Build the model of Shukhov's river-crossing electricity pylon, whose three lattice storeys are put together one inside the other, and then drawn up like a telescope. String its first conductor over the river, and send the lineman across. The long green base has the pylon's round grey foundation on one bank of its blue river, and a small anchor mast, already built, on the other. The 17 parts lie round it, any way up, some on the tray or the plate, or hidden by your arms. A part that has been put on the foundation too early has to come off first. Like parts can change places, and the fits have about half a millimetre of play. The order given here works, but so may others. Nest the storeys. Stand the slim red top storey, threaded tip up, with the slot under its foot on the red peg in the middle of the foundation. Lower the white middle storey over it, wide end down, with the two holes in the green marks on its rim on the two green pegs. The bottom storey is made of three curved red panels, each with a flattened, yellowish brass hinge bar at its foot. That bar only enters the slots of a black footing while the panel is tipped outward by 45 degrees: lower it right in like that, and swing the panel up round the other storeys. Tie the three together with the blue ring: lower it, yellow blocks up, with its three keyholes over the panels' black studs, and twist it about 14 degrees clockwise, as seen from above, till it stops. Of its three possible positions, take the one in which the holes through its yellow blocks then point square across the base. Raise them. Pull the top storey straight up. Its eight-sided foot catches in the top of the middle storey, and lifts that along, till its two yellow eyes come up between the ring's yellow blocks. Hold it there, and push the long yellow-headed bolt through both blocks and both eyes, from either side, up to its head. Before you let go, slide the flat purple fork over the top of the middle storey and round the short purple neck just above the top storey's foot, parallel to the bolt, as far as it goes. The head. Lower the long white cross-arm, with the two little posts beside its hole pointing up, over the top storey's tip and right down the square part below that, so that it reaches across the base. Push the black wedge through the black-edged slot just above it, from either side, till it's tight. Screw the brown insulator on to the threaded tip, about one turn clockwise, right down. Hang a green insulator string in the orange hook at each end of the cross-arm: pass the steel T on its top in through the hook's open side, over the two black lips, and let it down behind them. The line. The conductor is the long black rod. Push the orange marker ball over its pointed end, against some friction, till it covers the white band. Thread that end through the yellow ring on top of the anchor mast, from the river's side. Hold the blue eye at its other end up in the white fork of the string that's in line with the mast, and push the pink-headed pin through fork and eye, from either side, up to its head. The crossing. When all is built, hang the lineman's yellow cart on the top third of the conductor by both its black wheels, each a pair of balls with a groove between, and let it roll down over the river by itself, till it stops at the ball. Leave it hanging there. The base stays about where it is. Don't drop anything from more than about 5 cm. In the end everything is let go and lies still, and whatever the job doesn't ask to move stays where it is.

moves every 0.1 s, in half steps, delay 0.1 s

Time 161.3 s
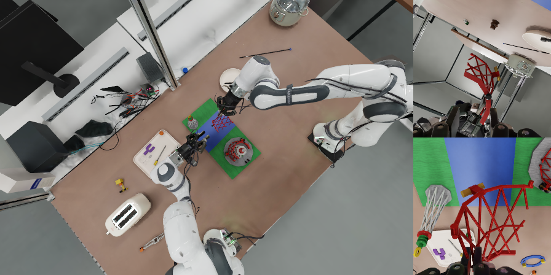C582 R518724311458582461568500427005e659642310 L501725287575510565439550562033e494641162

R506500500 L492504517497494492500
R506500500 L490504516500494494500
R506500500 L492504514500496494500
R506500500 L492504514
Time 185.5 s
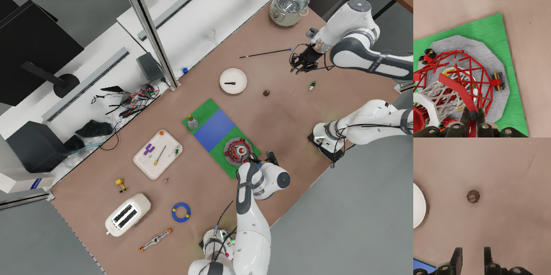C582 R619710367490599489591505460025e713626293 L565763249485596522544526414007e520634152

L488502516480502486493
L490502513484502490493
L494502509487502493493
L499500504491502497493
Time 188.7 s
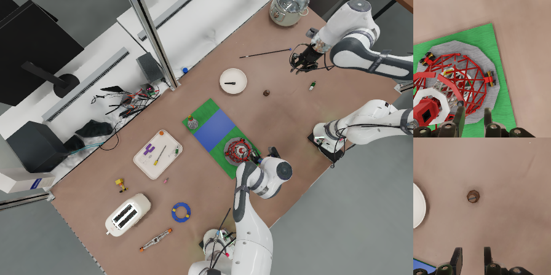C582 R619710367490599489591505460025e713626293 L568747246493599511547513413021e519632145

L392482401489442497518
L360504397486428497506
L340514395486420497500
L339516394484416499500
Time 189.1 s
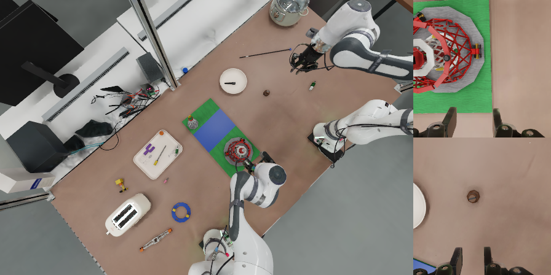C582 R619710367490599489591505460025e713626293 L554746232494600499571503429039e518629133

L341514391484416499500
L347514391483416497500
L350512391484416496500
L350512391484414496500
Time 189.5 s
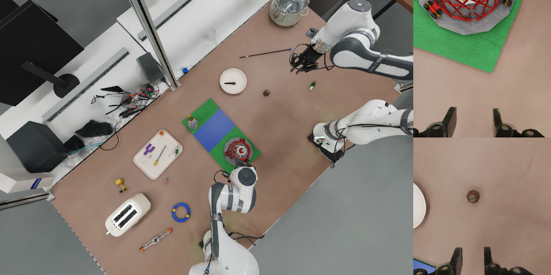C582 R619710367490599489591505460025e713626293 L531750218500599485593494463039e516627124

L351514392483414497500
L354514392483414497500
L357514392483416497500
L361514393483416497500
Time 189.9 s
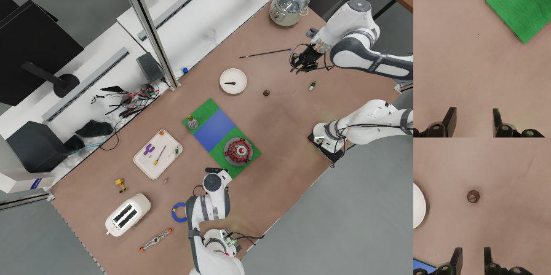C582 R619710367490599489591505460025e713626293 L509753203511597476599489504039e515627117

L361514393480416497500
L365516395480414497500
L364516396480416497500
L361518396479416499500
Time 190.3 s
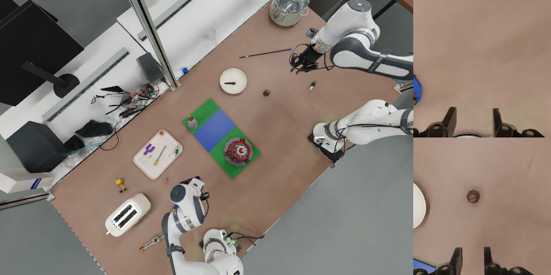C582 R619710367490599489591505460025e713626293 L488755189526593474589487545039e513627115

L360520395476418499500
L356524393473420499500
L364528402472426498500
L370526413472432498500
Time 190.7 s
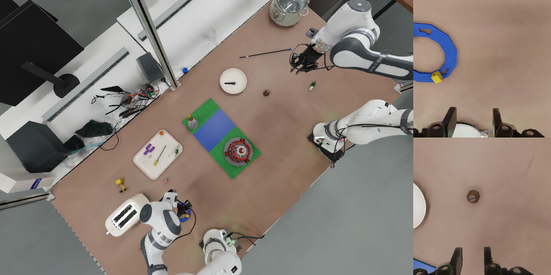C582 R619710367490599489591505460025e713626293 L469757174540590481562489577039e509627116

L390522432472446498500
L409520445473458499500
L437516464477474500500
L461512477483486503500
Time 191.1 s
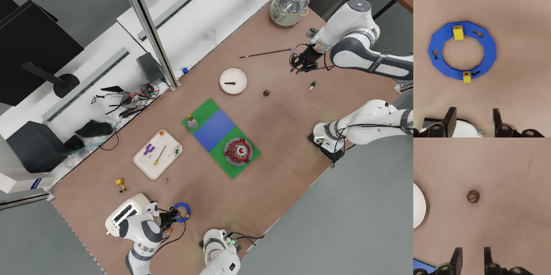C582 R619710367490599489591505460025e713626293 L456759166547587485541493591039e503627120

L476508482486494503500
L483504483487498504500
L484502485489498506500
L484502485489498506500
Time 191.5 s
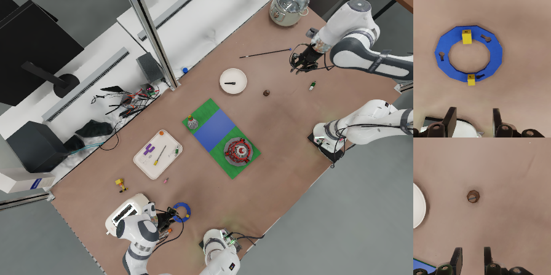C582 R619710367490599489591505460025e713626293 L455760166547587484540495592039e500628122

L487502487492498503500
L491502492493500502500
L494504494
L499504499
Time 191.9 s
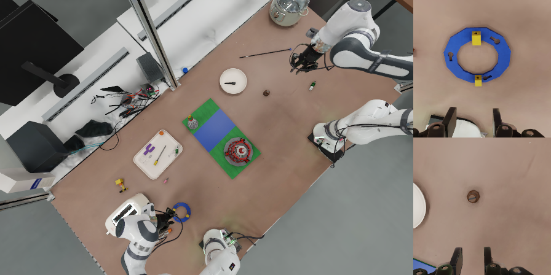C582 R619710367490599489591505460025e713626293 L453760164546587481539499592039e500628123

hold
hold
hold
hold
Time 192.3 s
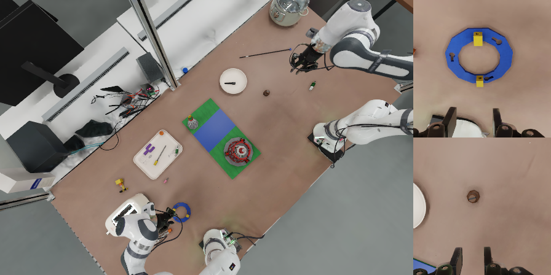C582 R619710367490599489591505460025e713626293 L453760164546587480539500592039e499628123

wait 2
L510520496
L520540491
L532566487
L539586485
L546596484
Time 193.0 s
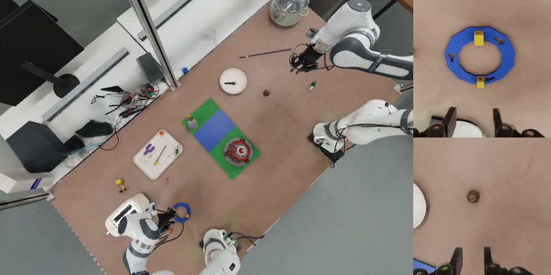C582 R619710367490599489591505460025e713626293 L456766162546586479539501592039e498628125

L549598487
L549592489
L547582492507498501500
L541566498508498500500
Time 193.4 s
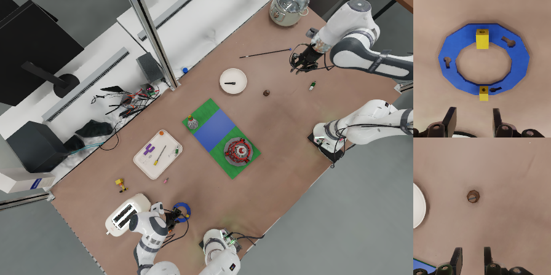C582 R619710367490599489591505460025e713626293 L461778159545586477540503592039e494629129

L537554499508498500500
L533544504508498500500
L530538504508498500500
L527532504508498500500
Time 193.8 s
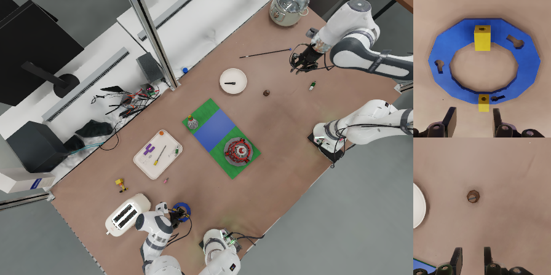C582 R619710367490599489591505460025e713626293 L464784158546586477539503592039e492630132

L524530504508498500500
L523530505508498500500
L521528507508500500500
L521528507508500500500
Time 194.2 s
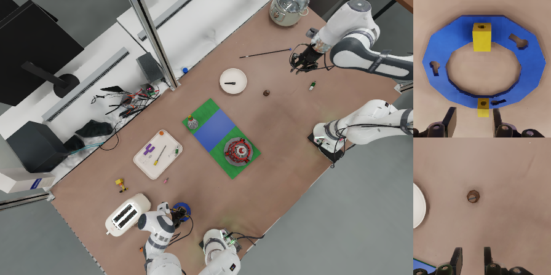C582 R619710367490599489591505460025e713626293 L466787157546586477539503592039e490631134

L521528507508500500500
L518524507508498500500
L518520507508498500500
L516514507508498500500
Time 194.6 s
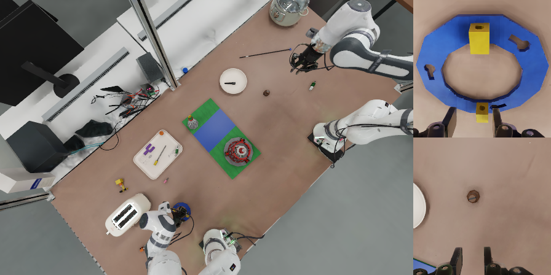C582 R619710367490599489591505460025e713626293 L467789157546586477539503592039e489631135

L516512507508498500500
L514510508508498500500
L514510508508498500500
L513510504507500501500
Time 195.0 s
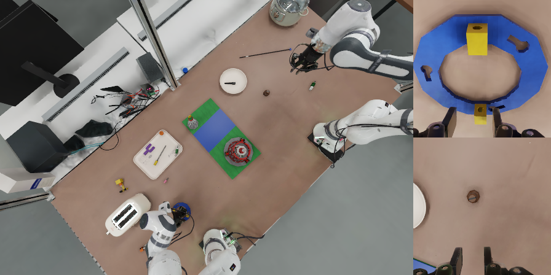C582 R619710367490599489591505460025e713626293 L467790158546586479539501592039e489632136

L508506500
L504502499
hold
L497496500
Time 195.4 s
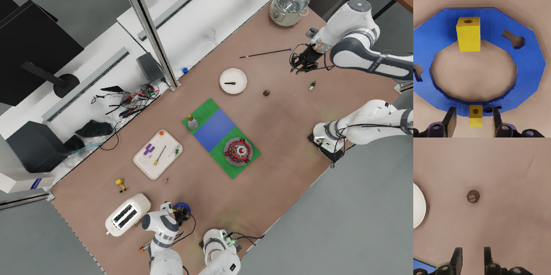C582 R619710367490599489591505460025e713626293 L469791158546587480539500592039e489632136

L497496500
L497496500
L499496501
L499496501
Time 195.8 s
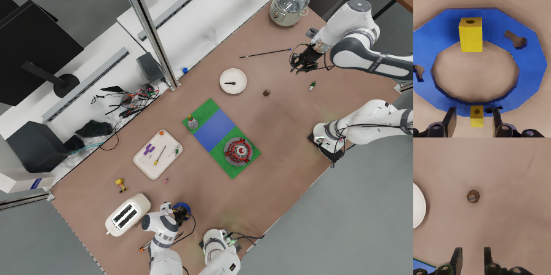C582 R619710367490599489591505460025e713626293 L469791157546587481539500592039e489632136

L500496503
L499496501
L499496501
L499496501
L499496501
L499496501
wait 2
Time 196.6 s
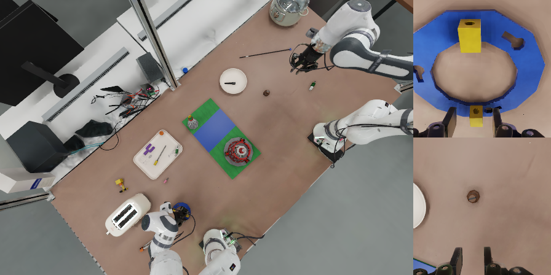C582 R619710367490599489591505460025e713626293 L468791158545587481539500592039e489631135

hold
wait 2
L503500497499500499460
L503500497499500499460
L503500497499500499461
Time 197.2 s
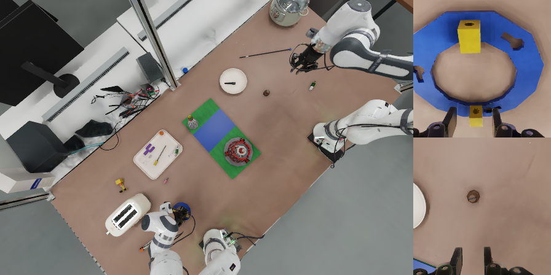C582 R619710367490599489591505460025e713626293 L468791158545587481539500592024e489631135

L503500497499500499475
L501500499499500499485
L501500499499500499486
L501500499499500499486
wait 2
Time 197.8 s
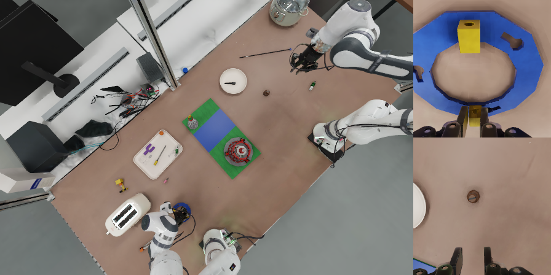C582 R619710367490599489591505460025e713626293 L469791158546587481539500592014e490631135

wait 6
L499474501
L499446501
L506420514500494503490
L512402525501492504490
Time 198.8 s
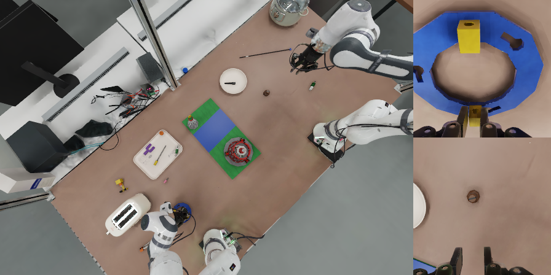C582 R619710367490599489591505460025e713626293 L470787158548585480538500592014e492630132

L530400546502484507490
L549406561502480507490
L572410587502474507490
L594412605503468506490
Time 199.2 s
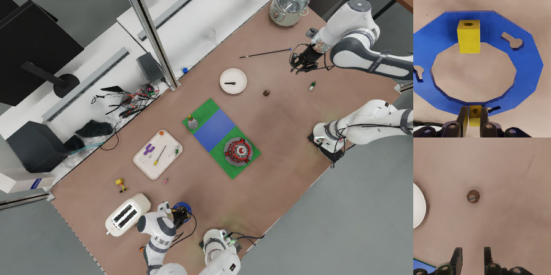C582 R619710367490599489591505460025e713626293 L474773166549586484529501596014e502628123

L606414617501462504490
L611414619503460503490
L611418619503458503490
L609422620503456503490
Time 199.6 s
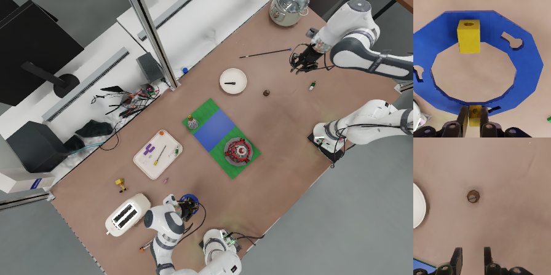C582 R619710367490599489591505460025e713626293 L489760185551586494510501599014e511627115

L609426620503456503490
L608430624503456503490
L602434630503454506490
L600440636503454506490
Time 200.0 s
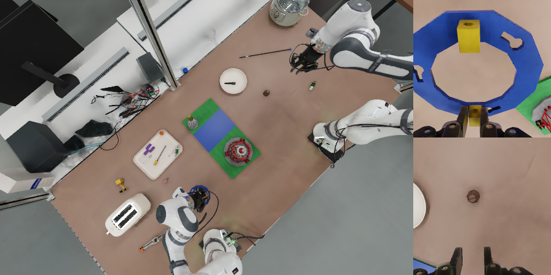C582 R619710367490599489591505460025e713626293 L506750202551586504489502599014e518628110

L601444640504452504490
L603448641504452504490
L604454643503452503490
L604458646503452503490
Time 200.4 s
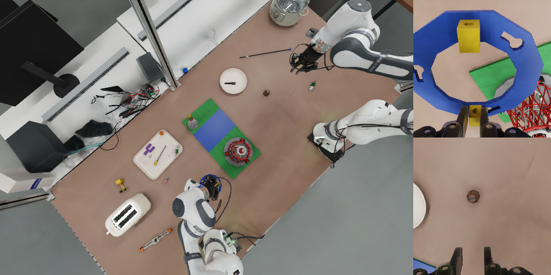C582 R619710367490599489591505460025e713626293 L519743219547587515469501595014e520628109

L606464650503452500490
L607472654503452497490
L610480660501452496490
L613486662500452494490
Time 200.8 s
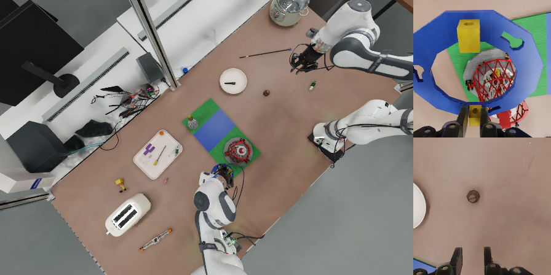C582 R619710367490599489591505460025e713626293 L537735240539588528445498583014e522628115

L614490664500452494490
L613492665500452494490
L606498658503456494490
L598502651501460493490
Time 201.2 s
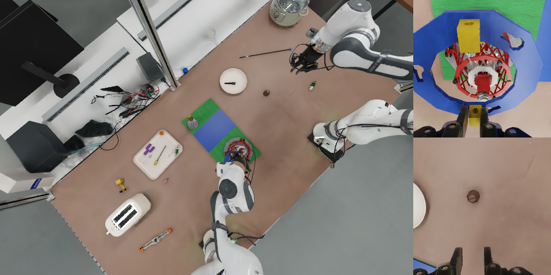C582 R619710367490599489591505460025e713626293 L553732260530588536426498567014e519628129

L570526618503472491490
L547548587503482491490
L528544555503490491490
L520532534504496493490
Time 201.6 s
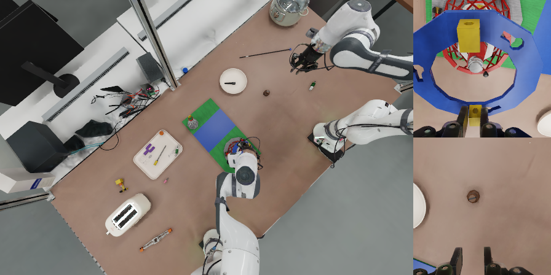C582 R619710367490599489591505460025e713626293 L560735271527588539419499558014e515630142

L517512522504498496490
L514498520506498497490
L514494517
L513494518
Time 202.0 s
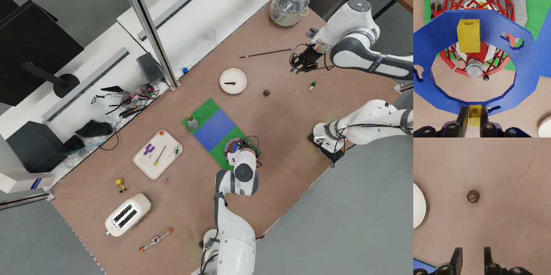C582 R619710367490599489591505460025e713626293 L561739273528588539418500557014e513632147

L512498514
L507502510
L504504507
L500504506
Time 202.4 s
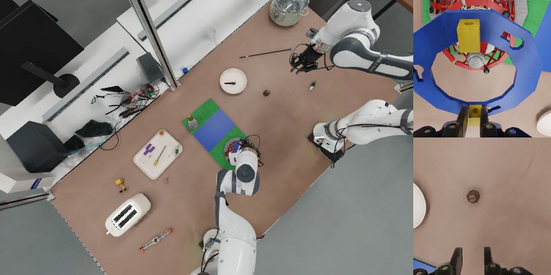C582 R619710367490599489591505460025e713626293 L563738275528587541418500557014e513632148

L500502503
hold
hold
hold
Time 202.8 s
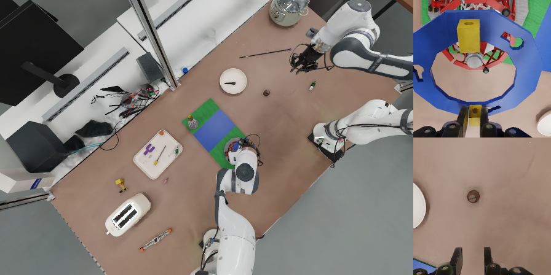C582 R619710367490599489591505460025e713626293 L563738275528587541418500557014e512633149

hold
L500518497
L499536496
L499552496
L498562493
L498558493
L497548492
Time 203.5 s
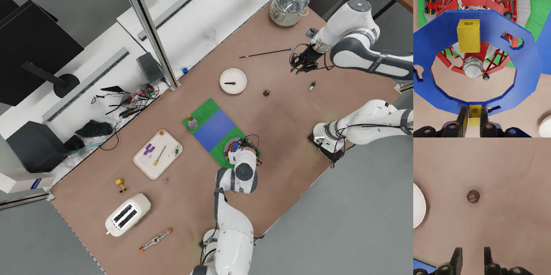C582 R619710367490599489591505460025e713626293 L563745276529587541418500557014e511634153

L497538492
L494530492
L494526492
L496524490e513502504
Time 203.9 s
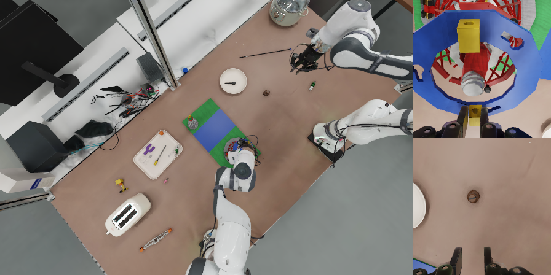C582 R619710367490599489591505460025e713626293 L563750276529587541418500557014e511636156

L496522490e514502503
L496522490
L497518489
L496512490
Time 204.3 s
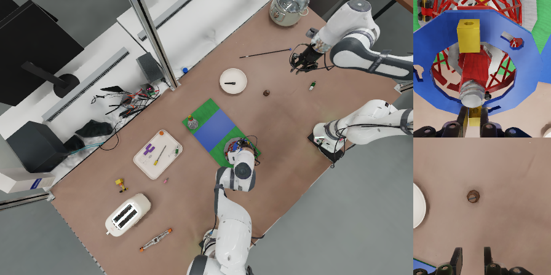C582 R619710367490599489591505460025e713626293 L563753276528587541418500557014e512636158

L493508490
L493506490
L493504490
L493504490
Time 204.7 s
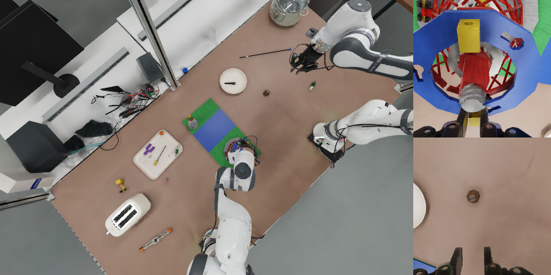C582 R619710367490599489591505460025e713626293 L563753276528587541418500557014e512637158

L494504492
L497502492
L497498494
L499496496
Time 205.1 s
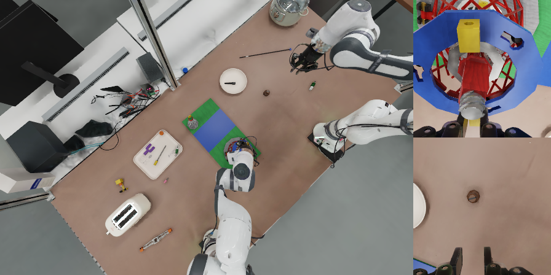C582 R619710367490599489591505460025e713626293 L563754275528587541418500557014e512637158

L497494497
L497494497
L497494497
L497494497
L497496497
L499496496
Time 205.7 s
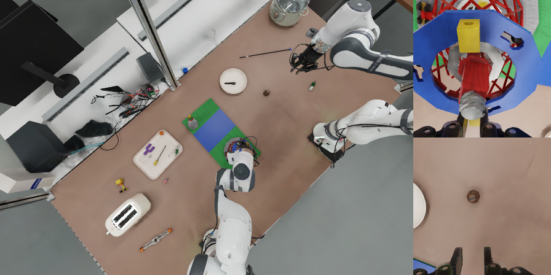C582 R619710367490599489591505460025e713626293 L563754275528587541418500557014e512637158

L499498496
hold
hold
hold
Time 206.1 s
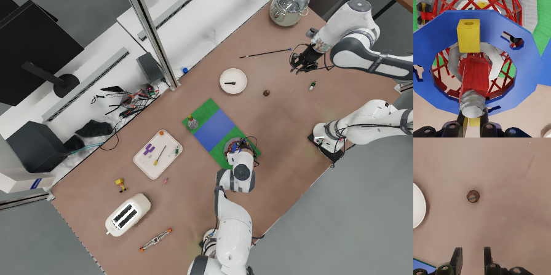C582 R619710367490599489591505460025e713626293 L562753275528587541418500557014e512636157

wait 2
L500506500
L501510501
L501516501
L501518501
L503522503
L503524506
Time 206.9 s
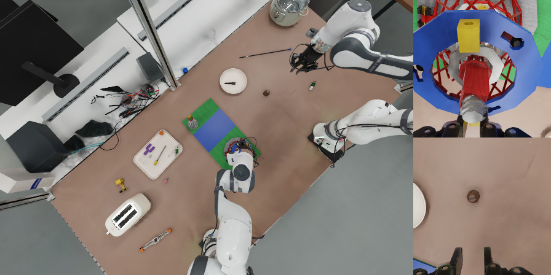C582 R619710367490599489591505460025e713626293 L562754274528587541418500557014e512636157

L503524506
L504524504
L504524504
L504524504
L504524504
L504524504
L504524504
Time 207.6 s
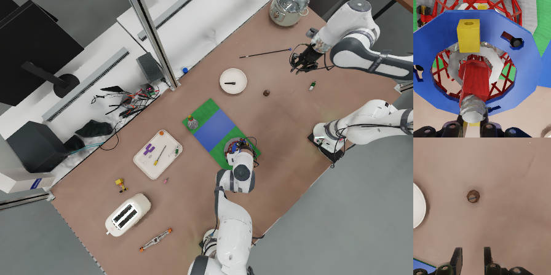C582 R619710367490599489591505460025e713626293 L562754274528587541418499557014e513636157

L504524504
L503524503
L503524503
L503522503
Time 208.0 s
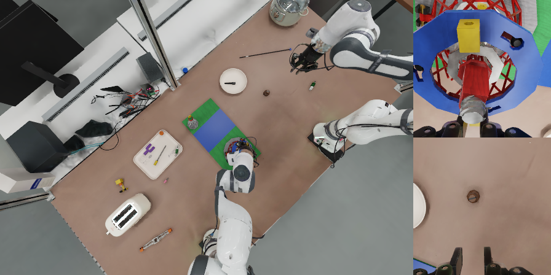C582 R619710367490599489591505460025e713626293 L562755274528586542418499557014e513637158

L504512507
L507500510
L507496510
L507494510
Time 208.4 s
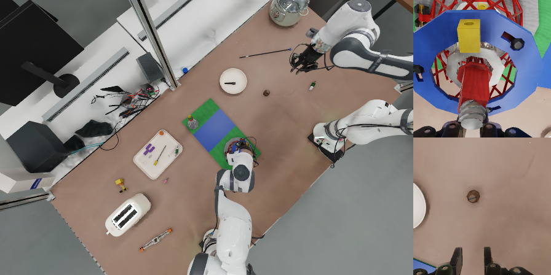C582 R619710367490599489591505460025e713626293 L562756274528587542418499557014e512637159

L510492507
L513492504
L511492500
L510492496
L506492494
L503492491
L498492493
L494492494
L493492499
L492492503
L494492506
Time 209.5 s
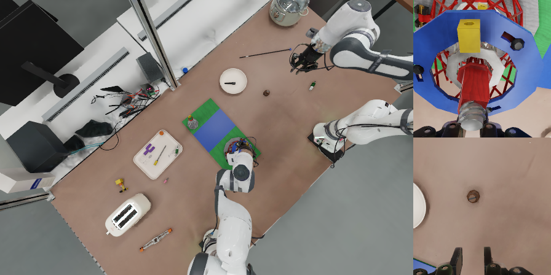C582 R619710367490599489591505460025e713626293 L562756274528587542418499557014e513637159

L496492510e506500500
L502492510e508500500
L506492511
L503494506
L501494501
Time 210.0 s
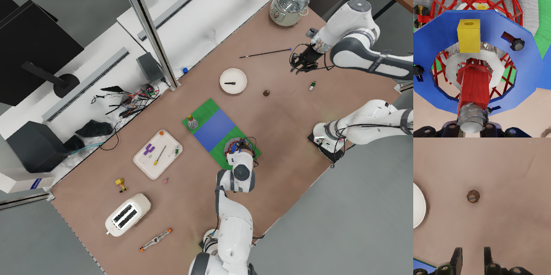C582 R619710367490599489591505460025e713626293 L562757274527587541417499556014e513637159

L504496501
L504498501
L504502501
L504504501
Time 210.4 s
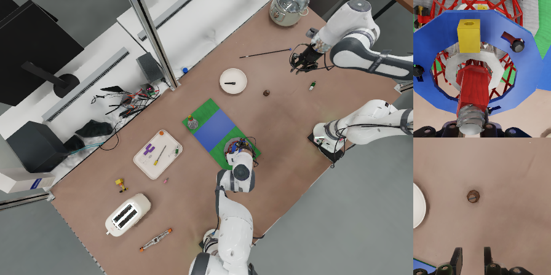C582 R619710367490599489591505460025e713626293 L562757274527587541417499556014e514637159

L504504501
L504504501
L504504501
L504504501
L504504501
L504504501
L504504501
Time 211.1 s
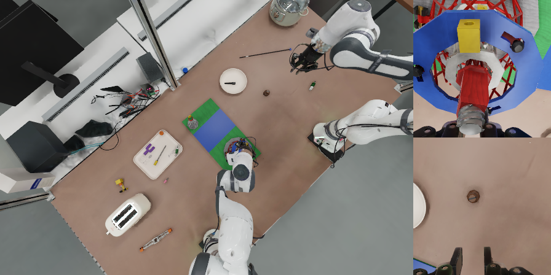C582 R619710367490599489591505460025e713626293 L562757274528587541417499556014e514637159

L504504501
L503504500499502499514
L500502500500500500509
L500502500500500500509
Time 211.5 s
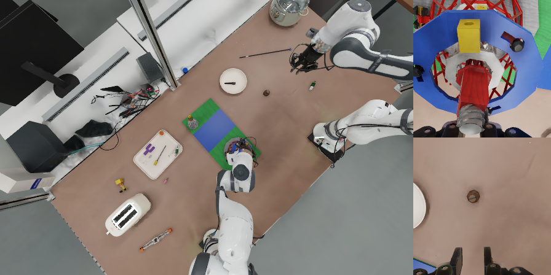C582 R619710367490599489591505460025e713626293 L562757274528587541418499557020e514637159

hold
hold
hold
L501498501500506500492
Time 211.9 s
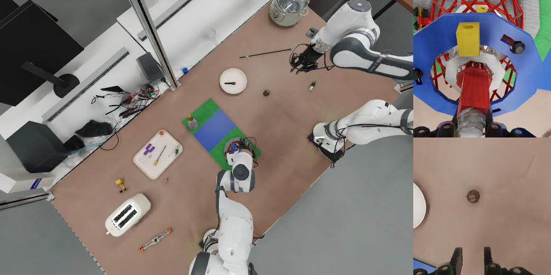C582 R619710367490599489591505460025e713626293 L562757274528587541418499557023e513637159

L504498501499514499492
L504498501499518499492
L507498501497520497500
L509498503497518497500
